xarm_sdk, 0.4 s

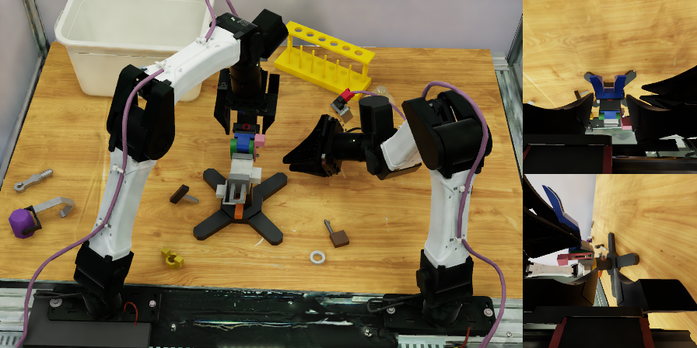R 307 -40 87, 30 91 -29, 23 -37 -90, 29. L 346 57 143, 23 -2 -97, -7 -100 0, 66. Camera -668 0 1199, 64 2 -77, 3 -100 0
right.set_servo_cartesian([307.0, -39.8, 86.7, -108.0, -18.7, -12.2])
right.set_gripper_position(274)
left.set_servo_cartesian([346.5, 57.1, 143.4, -180.0, -13.4, -4.3])
left.set_gripper_position(632)

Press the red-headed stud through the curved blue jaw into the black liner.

right.set_servo_cartesian([307.0, -39.7, 86.7, -108.0, -18.6, -12.2])
right.set_gripper_position(275)
left.set_servo_cartesian([346.0, 57.1, 145.1, -179.9, -13.4, -4.3])
left.set_gripper_position(636)
